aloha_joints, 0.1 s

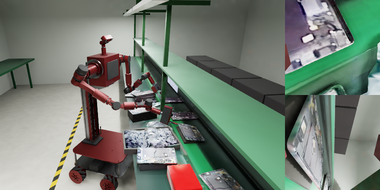R joints 145 -103 -131 -34 -51 36 -14, 767 -99 88, 98 -4 -19, 19 8 98, 92. L joints -90 -84 110 -134 8 101 -19, 464 431 89, 55 1 -83, 2 -100 0, 92. Camera 1030 -1740 911, -32 88 -34, 94 34 0
[-1.563, -1.475, 1.920, -2.340, 0.135, 1.755, -0.339, 1.00, 2.529, -1.803, -2.287, -0.596, -0.894, 0.631, -0.236, 1.00]

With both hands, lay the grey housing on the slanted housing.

[-1.563, -1.475, 1.920, -2.340, 0.135, 1.755, -0.339, 1.00, 2.536, -1.803, -2.277, -0.588, -0.879, 0.625, -0.257, 1.00]
